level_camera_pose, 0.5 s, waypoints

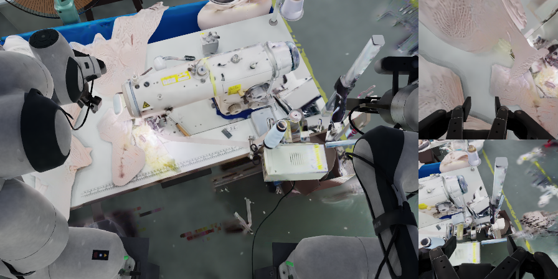R 389 730 386, 2 86 50, 100 -1 -2, 89. L -374 1040 529, 0 100 0, 91 0 -41, 46. Camera 1139, 2 93 37, 100 -2 0
R597683346502586550600499498089 L406760382500600500591500459046

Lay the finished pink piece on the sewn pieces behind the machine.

L412780384500600500592500460045
